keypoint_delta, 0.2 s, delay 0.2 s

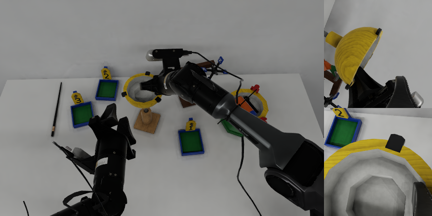R -6 581 429, -28 80 53, 96 18 23, 13. L -107 501 281, -4 23 97, -45 -87 19, 44. Camera 782, 0 86 52, 100 0 0

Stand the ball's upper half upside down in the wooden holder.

R501507499511500504486496498 L500500500498496501502504499
